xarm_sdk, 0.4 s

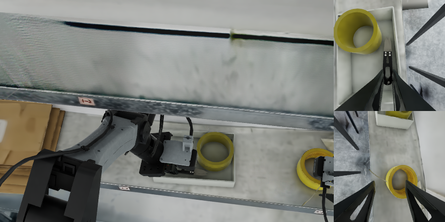R 335 -278 76, 27 49 -83, 96 -9 26, 64. L 356 68 43, 1 -49 -87, -99 8 -6, 20. Camera -5 10 899, 52 9 -85, 10 -99 -5
right.set_servo_cartesian([335.3, -278.4, 76.2, 162.7, -29.9, 93.2])
right.set_gripper_position(550)
left.set_servo_cartesian([355.8, 68.3, 42.7, -175.8, -29.3, -96.9])
left.set_gripper_position(174)

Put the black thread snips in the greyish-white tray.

right.set_servo_cartesian([335.3, -278.4, 76.1, 162.8, -29.9, 93.1])
right.set_gripper_position(555)
left.set_servo_cartesian([359.3, 51.9, 42.1, -176.4, -30.8, -97.1])
left.set_gripper_position(118)
